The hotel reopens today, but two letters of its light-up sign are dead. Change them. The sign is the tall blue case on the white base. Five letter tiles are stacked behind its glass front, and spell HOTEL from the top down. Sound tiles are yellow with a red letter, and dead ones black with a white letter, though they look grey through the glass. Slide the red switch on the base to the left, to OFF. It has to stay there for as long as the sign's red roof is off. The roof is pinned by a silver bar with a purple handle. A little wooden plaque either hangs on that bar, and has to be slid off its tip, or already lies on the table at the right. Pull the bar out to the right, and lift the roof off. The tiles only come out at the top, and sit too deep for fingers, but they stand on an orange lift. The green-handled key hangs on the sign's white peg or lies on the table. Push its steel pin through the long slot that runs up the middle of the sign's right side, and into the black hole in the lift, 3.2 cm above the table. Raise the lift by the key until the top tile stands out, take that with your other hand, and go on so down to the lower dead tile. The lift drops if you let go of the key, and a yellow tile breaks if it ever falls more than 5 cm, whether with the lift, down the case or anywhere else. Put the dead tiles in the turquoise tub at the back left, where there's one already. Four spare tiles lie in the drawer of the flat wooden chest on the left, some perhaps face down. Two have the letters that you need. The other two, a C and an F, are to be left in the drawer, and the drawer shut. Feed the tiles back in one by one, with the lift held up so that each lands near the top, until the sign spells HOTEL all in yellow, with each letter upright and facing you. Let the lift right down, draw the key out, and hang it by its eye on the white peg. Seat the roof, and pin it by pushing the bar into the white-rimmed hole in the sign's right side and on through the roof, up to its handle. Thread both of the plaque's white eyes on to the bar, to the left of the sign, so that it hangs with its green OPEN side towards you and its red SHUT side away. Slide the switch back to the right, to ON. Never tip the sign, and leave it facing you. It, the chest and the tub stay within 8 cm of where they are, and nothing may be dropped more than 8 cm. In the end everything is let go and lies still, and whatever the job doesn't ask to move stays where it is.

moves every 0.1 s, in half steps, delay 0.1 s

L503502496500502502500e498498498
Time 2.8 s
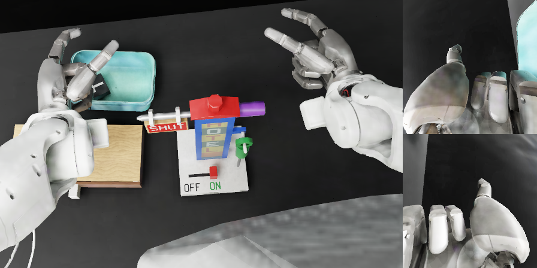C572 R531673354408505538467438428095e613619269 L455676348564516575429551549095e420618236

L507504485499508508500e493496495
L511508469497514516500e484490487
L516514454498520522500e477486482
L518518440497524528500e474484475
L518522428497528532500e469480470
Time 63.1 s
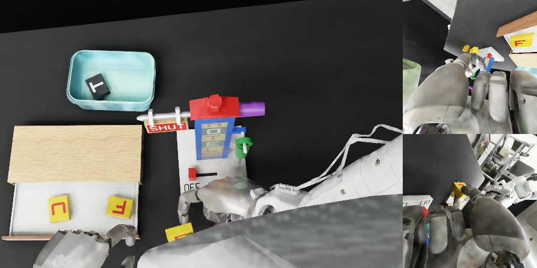C572 R494698271443573462528474408013e576598287 L472690261551584520491483598015e401603190

R495508495510492504500 L485512495497502506500
R494506497508494503500 L485512495497500506500
R496508499508492503500e513520496 L479516492493500505500
R496508497510492504500e519524495 L477516492493502505500
R500508500508496503500 L481514495495502505500
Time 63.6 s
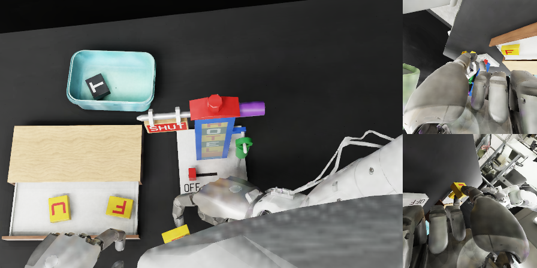C572 R493700271443574464536483408013e575601286 L467694260548587515493487599015e401602190

R496508499508494503500 L481514495495500507500
R494508499510492504500 L479516492495500507500
R496504497506494503500e517518497 L487510496
R498504498504496503500e525520494 L487510496495502503500
R502508502504498501500 L481514493493502505500
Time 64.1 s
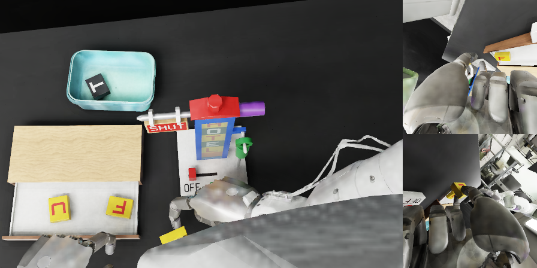C572 R492701270443575466542490410013e577605285 L462697258543589511494491599015e401601190

R496506499506496503500 L479516492495502507500
R496504499508496503500e515518494 L479518492495502507500
R496504497506494503500e521522494 L479518492495502507500
R500508500506496501500 L479516492493500507500
R500504498 L487508496
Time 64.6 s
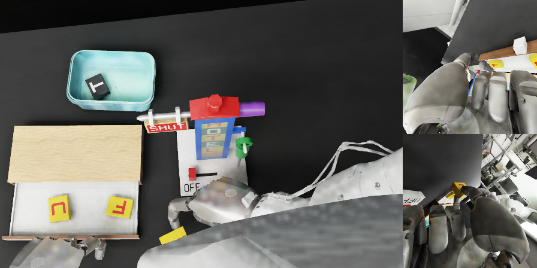C572 R491702270443575467546496411013e580609284 L457701256538592505495496600015e401601190

R498504500504498503500e519518493 L489512496497500504500
R498506500504496503500e526524490 L487520496497502504500
R502508500504498501500 L489518496495502503500
L490516496
Re522514492 L490516496497500504500
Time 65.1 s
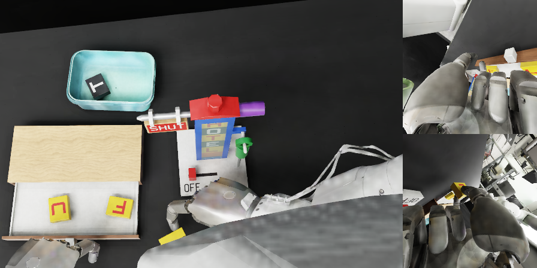C572 R491703270442575468548500412013e583612283 L453705255535594502496499600015e401602190

Re528518489 L494520497
R504504501 L496526499
L500528500
L502524500
Re529520487 L502518511
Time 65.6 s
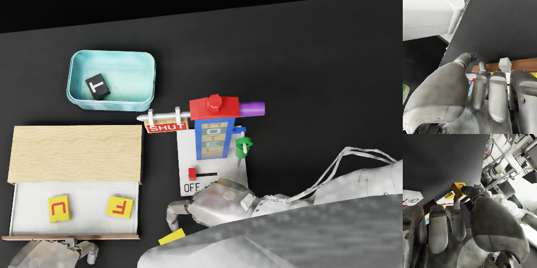C572 R490703270442575469548500412013e585614282 L452711255534594502496500600015e402606192

Re531522487 L500514522
R504502501 L501508516
L501502516
L500500524
Re522516488 L499498530
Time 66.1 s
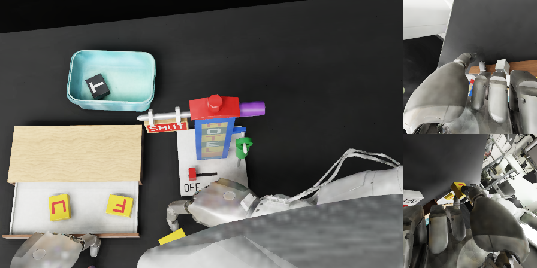C572 R490703270442575469548500412013e588616280 L452713260534594501496500600015e403609194

Re522516488 L499500528
R504502501 L499500528
L499500528
L501500529
L501500529
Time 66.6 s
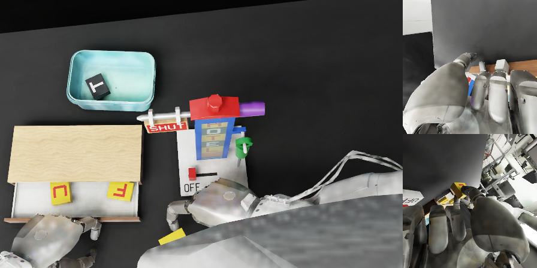C572 R490703270442575469548500412013e591618279 L452713268534594502496500600015e404612197

Re516512491 L499498528
Re516514491 L499498528
L501500531
L501500529
L499500528
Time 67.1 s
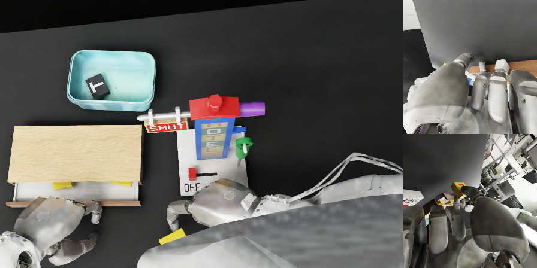C572 R491703270443576469548500412013e592619278 L452713275534594502496500600015e405615200

L499500528
L501498529
L501498529
Re509508493 L500500524
Re510510491 L501500520
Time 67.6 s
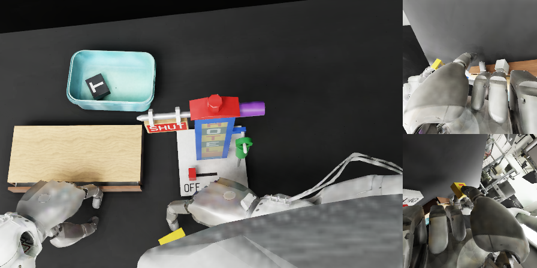C572 R490703270442576469548500412013e593620278 L451713282534594502496500600015e406617203

L500500510
hold
L501490496
L500480490
L498480486
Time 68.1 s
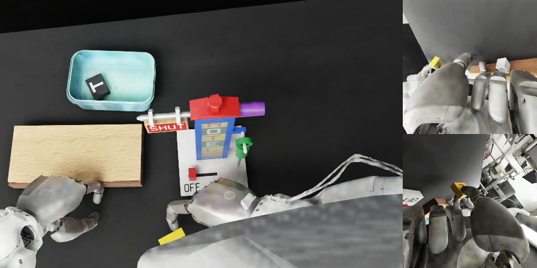C572 R490703270442575469548500412013e593620277 L452711282534594502496500600015e406617203

L498482486
L499490492
L498490498
L500486500
L498484500
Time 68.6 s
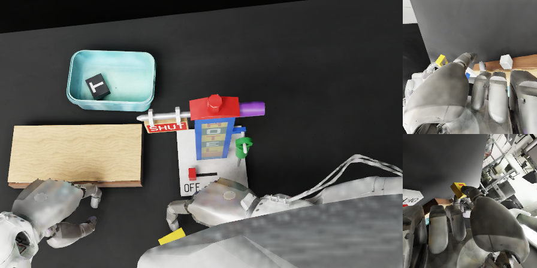C572 R491703270442576469548500412013e594621277 L452707280534594502496500600015e405614201

L498486500
L498488500
L500488500
L500490500
Re507506495 L498492502
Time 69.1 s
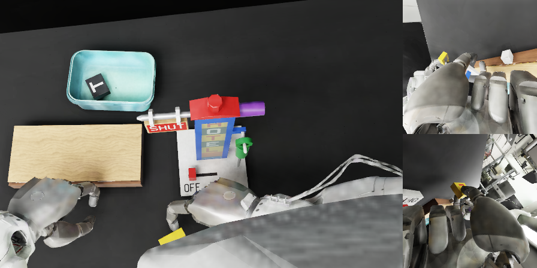C572 R490703270442576469548500412013e594621277 L452704280534594502496500600015e404611200

Re507508493 L498492502
L500492500
L500492500
L500494500
L498494500
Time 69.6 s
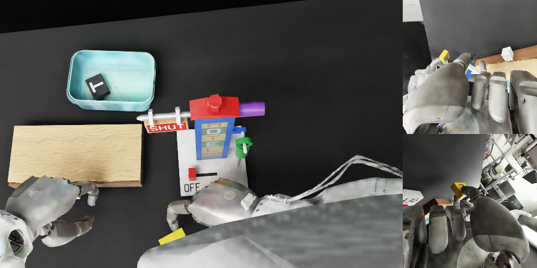C572 R491703270442575469548500412013e594621276 L452702280534594502496500600015e403610199

L498494500
L500494500
L500494500
L500492500
L500492500
